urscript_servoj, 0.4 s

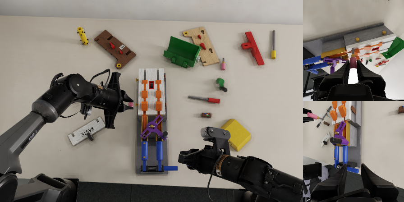R joints 63 53 -25 -2 26 65, 114 -83 145, 29 53 -80, 4 -84 -55, 29. L joints -21 83 -51 -39 49 -79, 260 103 161, 16 -54 -83, 97 -5 22, 15. Camera -3 12 840, 38 3 -93, 5 -100 -1
servoj([1.0949, 0.9229, -0.4314, -0.0284, 0.4615, 1.1401]) # right
rq_move(177) # right
servoj([-0.3713, 1.4451, -0.8870, -0.6768, 0.8467, -1.3777]) # left
rq_move(216) # left

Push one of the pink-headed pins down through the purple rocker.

rq_move(176) # right
servoj([-0.4799, 1.3581, -0.8246, -0.7409, 0.8708, -1.5742]) # left
rq_move(255) # left
